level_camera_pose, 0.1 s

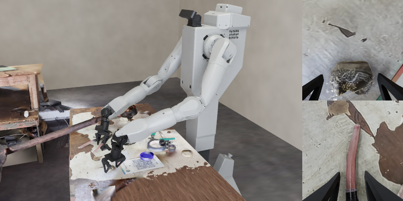R -332 928 1703, -13 79 -60, -97 1 22, 40. L -226 930 1416, -27 96 7, 63 12 76, 86. Camera 948, 0 34 94, 100 0 0
R417732676487579440403501522040 L443732604473596507563512576086

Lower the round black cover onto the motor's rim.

R417731675487579440403500522040 L443732604473596507563512576087
